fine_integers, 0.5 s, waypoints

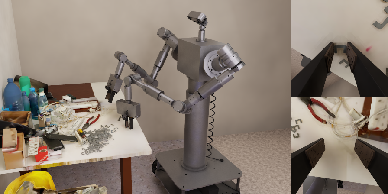R 497 -249 108, 37 2 -93, 4 -100 0, 61. L 439 18 14, -1 0 -100, 60 -80 -1, 24. Camera 937 1677 839, -32 -88 -34, -94 34 0
49695,-24904,10838,-30751,-576,-5953,6061,43882,1827,1353,-29765,-9821,139,2407

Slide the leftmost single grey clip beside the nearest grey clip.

49703,-24896,10851,-30753,-575,-5712,6004,43542,1419,1351,-29766,-9819,169,1782
